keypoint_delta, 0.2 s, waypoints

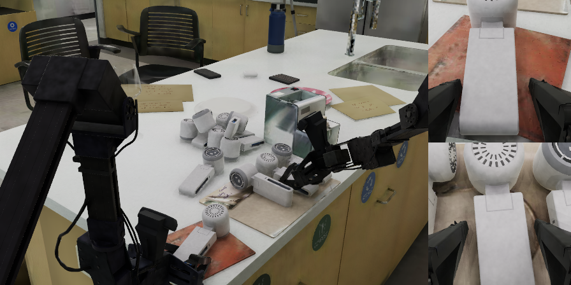R 183 550 979, -56 58 59, 69 -6 72, 62. L -42 561 698, 50 28 82, 85 1 -52, 62. Camera 577, 0 42 91, 100 0 0

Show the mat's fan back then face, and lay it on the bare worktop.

R500500500497500497503499504 L500503497503502497495503502
